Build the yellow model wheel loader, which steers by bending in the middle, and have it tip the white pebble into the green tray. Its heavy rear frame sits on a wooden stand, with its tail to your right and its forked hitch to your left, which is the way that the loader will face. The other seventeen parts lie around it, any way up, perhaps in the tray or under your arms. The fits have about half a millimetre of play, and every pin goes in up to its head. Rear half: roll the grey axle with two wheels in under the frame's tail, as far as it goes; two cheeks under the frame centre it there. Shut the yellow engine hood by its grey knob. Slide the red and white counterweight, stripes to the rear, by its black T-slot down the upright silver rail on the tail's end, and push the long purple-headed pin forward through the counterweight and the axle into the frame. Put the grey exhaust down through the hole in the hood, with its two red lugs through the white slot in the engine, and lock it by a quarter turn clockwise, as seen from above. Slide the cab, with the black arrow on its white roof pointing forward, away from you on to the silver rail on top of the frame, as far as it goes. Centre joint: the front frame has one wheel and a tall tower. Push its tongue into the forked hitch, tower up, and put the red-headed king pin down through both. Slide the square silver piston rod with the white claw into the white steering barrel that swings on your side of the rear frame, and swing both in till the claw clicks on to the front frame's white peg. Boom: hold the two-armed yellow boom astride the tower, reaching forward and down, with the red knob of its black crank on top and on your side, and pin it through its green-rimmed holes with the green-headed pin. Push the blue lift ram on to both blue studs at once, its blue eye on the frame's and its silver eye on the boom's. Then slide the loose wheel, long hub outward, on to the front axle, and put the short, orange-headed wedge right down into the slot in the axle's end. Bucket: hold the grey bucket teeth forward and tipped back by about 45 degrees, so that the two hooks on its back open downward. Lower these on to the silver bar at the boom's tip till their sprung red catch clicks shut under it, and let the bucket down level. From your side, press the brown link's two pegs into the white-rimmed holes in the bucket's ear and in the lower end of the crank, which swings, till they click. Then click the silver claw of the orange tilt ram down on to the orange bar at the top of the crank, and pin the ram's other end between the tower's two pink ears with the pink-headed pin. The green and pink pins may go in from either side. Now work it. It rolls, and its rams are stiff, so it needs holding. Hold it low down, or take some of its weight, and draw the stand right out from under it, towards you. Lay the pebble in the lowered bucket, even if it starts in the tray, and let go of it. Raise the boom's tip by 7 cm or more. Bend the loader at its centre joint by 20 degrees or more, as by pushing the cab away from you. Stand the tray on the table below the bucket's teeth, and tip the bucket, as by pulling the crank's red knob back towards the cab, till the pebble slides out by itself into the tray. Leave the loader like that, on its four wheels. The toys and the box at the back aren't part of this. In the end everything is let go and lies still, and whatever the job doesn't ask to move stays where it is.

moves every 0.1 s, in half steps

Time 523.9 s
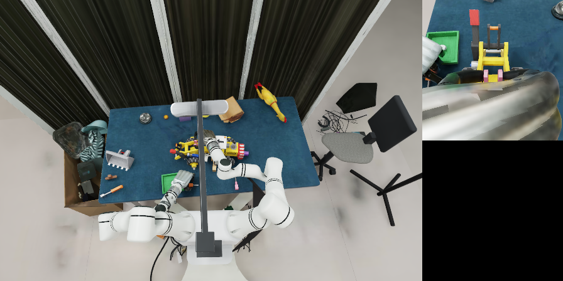C563 R478800399428569495492499600024e566760342 L472838353537592492525498597028e396762291

L500500500
hold
hold
L498500500500500500494
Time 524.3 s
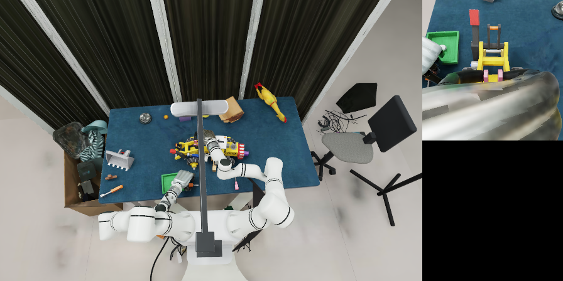C563 R478800399428569495492499600024e566760342 L472838353538592491526499597028e396761291

L498500500500500500494
L498500500500500500487
L496502498500500500489
L496502498500500500481
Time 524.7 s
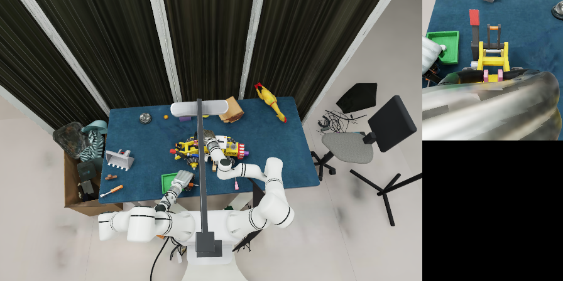C563 R478800399428569495492499600024e566760342 L472838353538592491525499597017e396761291

L496500498500500502485
L496500498500500502489
L498500498498500500489
L498500498500500500489
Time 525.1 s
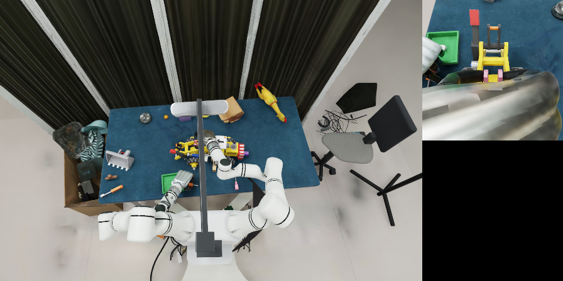C563 R478800399428569495492499600024e566760342 L472838353538592491525499597016e396761291

hold
hold
hold
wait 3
L500466504505508506490
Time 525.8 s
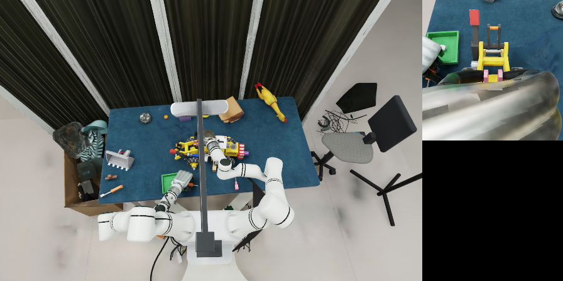C563 R478800399428569495492499600024e566760342 L472837352536593492527498596016e395761291

L501432508511514511490
L505448506508508505490
L500486502
hold
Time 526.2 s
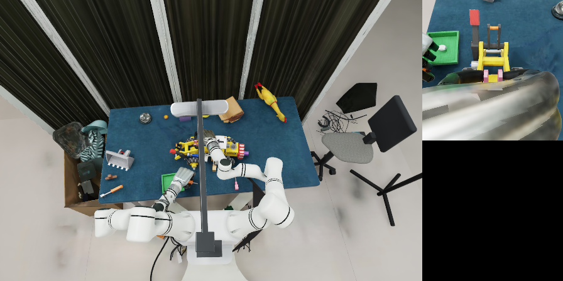C563 R478800399428569495492499600024e566760342 L472830353533594494531495595016e393758294

hold
hold
L499482508509510509490
L503462514519518518490
L507458517522522520490
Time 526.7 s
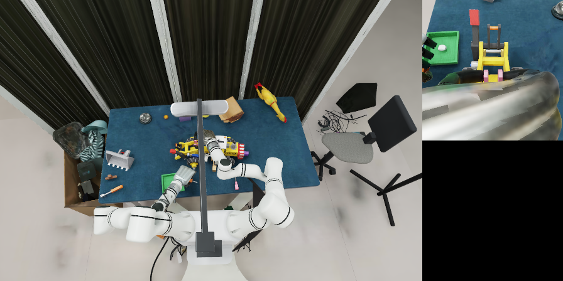C563 R478800399428569495492499600024e566760342 L472826355524597500540490591016e392756297

L507464515520524520490
L503470514522524522490
L505470514522524520490
L505474514520522520490
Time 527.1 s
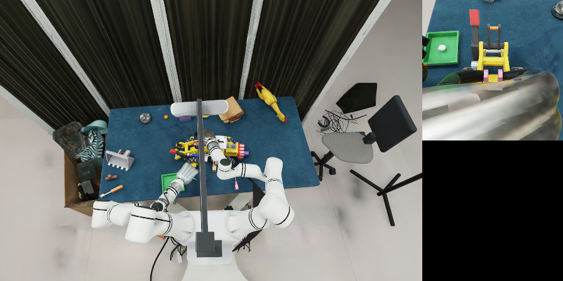C563 R478800399428569495492499600024e566760342 L472820358509599513558485580016e391753302

L505476516522524520490e497488514
L505478514522524520490e495488512
L505480514522524522490
L505480514520524522490
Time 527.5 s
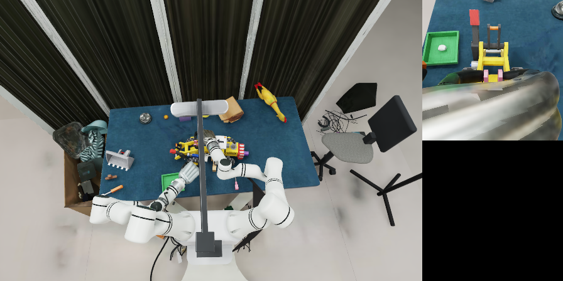C563 R478800399428569495492499600024e566760342 L473815362497596528573483566016e391750306

L505482514520524522490
L505482514522524520490
L505484512522524520490
L503488514522524522490
